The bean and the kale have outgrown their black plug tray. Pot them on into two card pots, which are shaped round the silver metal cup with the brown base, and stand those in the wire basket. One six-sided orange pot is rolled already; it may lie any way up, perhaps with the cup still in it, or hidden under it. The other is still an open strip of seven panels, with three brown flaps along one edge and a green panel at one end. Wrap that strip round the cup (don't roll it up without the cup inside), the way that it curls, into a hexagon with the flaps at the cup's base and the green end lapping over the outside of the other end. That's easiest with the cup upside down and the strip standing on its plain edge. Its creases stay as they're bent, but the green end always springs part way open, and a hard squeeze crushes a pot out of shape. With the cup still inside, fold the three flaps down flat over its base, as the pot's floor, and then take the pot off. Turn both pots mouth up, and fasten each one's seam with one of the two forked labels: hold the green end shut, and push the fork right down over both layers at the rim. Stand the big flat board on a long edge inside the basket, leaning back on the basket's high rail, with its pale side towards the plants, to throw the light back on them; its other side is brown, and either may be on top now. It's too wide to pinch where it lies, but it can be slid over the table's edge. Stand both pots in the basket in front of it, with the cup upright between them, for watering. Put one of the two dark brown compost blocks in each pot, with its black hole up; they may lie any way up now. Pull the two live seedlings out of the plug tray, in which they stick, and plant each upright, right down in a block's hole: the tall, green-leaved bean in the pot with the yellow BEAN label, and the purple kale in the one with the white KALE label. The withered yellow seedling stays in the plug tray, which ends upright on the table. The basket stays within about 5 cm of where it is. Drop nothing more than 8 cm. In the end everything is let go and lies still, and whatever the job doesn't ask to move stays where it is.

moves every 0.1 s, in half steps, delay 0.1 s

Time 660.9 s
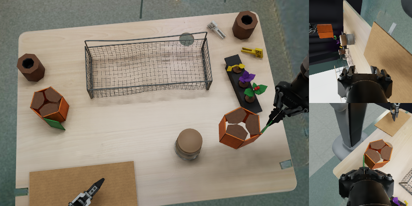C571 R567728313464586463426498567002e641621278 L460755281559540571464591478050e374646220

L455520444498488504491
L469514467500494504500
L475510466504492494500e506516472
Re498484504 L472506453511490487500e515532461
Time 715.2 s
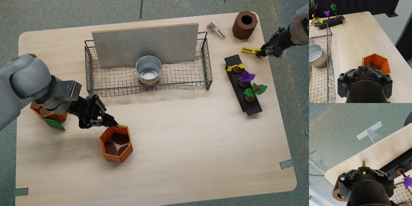C571 R577764384467594512457497410008e608628309 L472750320563577487481499402005e386646264

R475426486481526506494
R464440477477530508494
R463438483481530508494
R465438481481530508494
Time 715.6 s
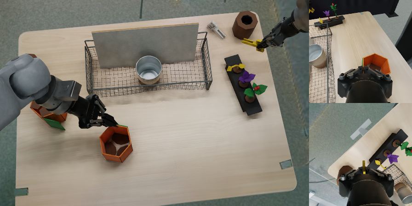C571 R572749381465594507441484421008e612617307 L472750320563577487481499402005e386646264

R468440479479530508494
R465440481479530506494
R465440481479530506494
R464442479479530508494
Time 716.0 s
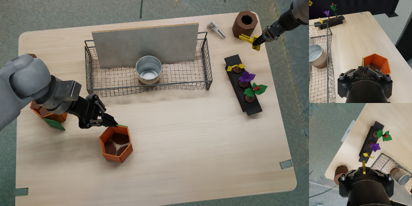C571 R566738377462592501426470440008e615611305 L472750320563577487481499402004e386646264

R464446479479530508494
R462450477479530506494e492456499
R458452474481530506494e473438506
R459456466480528504494
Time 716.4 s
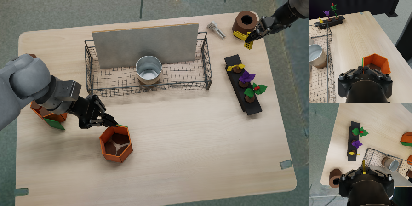C571 R557727373455589497417457464008e615605304 L472750320563577487481499402004e386646264

R457460460478528504494
R451464458480526504494e457434506
R451468458480524502494
R469480467486516501494
